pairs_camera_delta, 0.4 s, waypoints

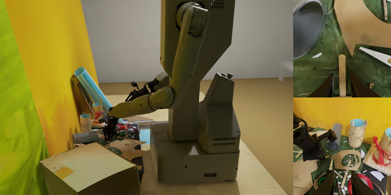R -127 26 2156, -84 49 -24, -43 -31 85, 23. L -251 268 2067, -27 82 50, 70 -19 69, 23. Base. Camera 979, 0 -94 -34

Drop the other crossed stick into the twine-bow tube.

R: position x=+0 y=+0 z=+0 grip=+1 | L: position x=+0 y=+4 z=+2 grip=+1 | base forward=+0 left=+0 turn_left=+0.0
